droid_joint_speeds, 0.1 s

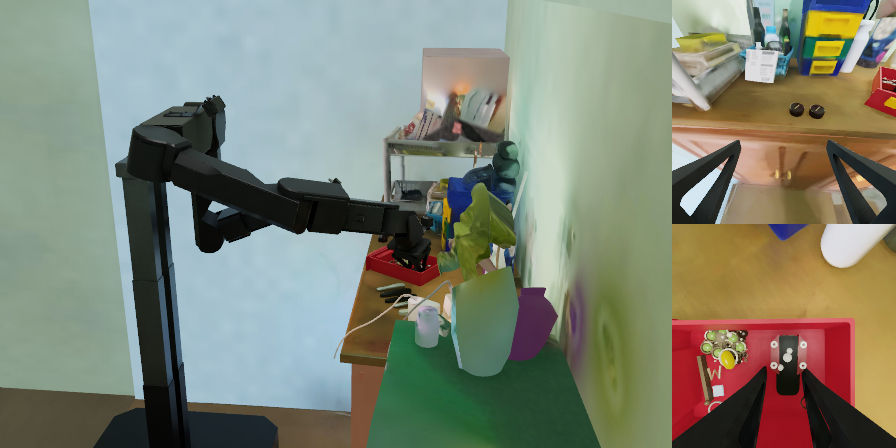R joints -74 12 87 -37 -73 28 51, 645 -72 21, 25 32 -91, 81 -59 2, 39. L joints -1 -4 3 112 6 1 -42, 450 235 41, 94 2 -35, 3 -100 2, 99. Camera 605 -1768 761, -10 93 -34, 99 10 0

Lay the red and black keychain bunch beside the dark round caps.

[0.00, -0.02, -0.01, 0.11, 0.00, 0.09, -0.03, 0.86, 0.00, 0.00, 0.00, 0.00, 0.00, 0.00, 0.00, 0.01]
